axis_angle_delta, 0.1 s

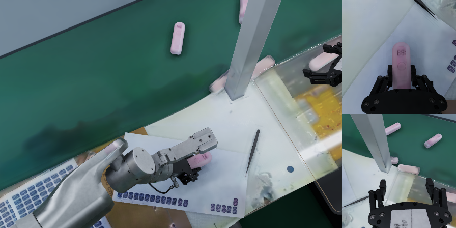R 363 -419 234, 75 32 -58, 40 -92 0, 70. L 319 -96 50, 1 -57 -82, -100 -2 0, 29. Camera 121 56 1049, 31 -15 -94, -44 -90 0

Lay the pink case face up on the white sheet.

left position: -1.0 -0.5 -2.2; rotation: 0.19 -0.07 -0.98 2.5; gripper: 1.8
